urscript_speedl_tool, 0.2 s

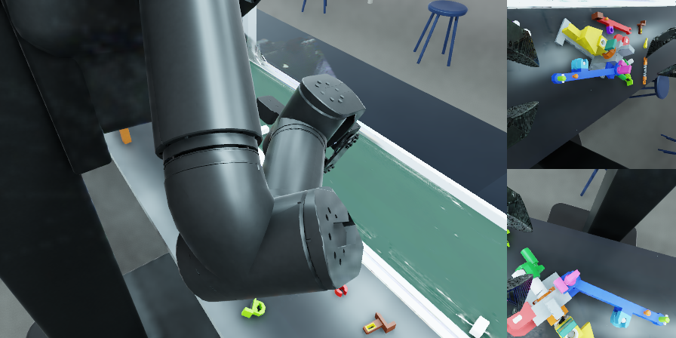R 4 557 493, -47 88 -1, 61 33 72, 53. L -128 556 795, 18 67 -72, -97 -1 -25, 44. Camera 717, 0 66 75, 100 0 0

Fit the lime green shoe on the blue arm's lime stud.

speedl(in_tool([-0.212, 0.021, 0.097, 0.47, 0.13, -0.92]), a=5) # right
rq_move(110) # right
speedl(in_tool([0.000, 0.000, 0.000, 0.00, 0.00, 0.00]), a=5) # left
rq_move(134) # left
